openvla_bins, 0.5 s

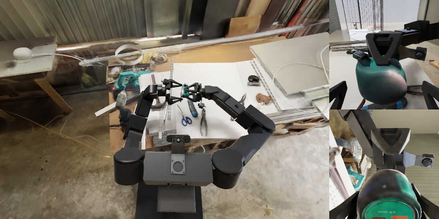R 124 -101 1061, -100 -2 5, -3 -51 -86, 66. L 95 -104 1054, 100 2 -1, -2 86 -50, 99. Camera 1281, 0 -51 -86

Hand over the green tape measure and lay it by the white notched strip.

127 128 127 128 126 128 64 137 128 128 128 128 128 252
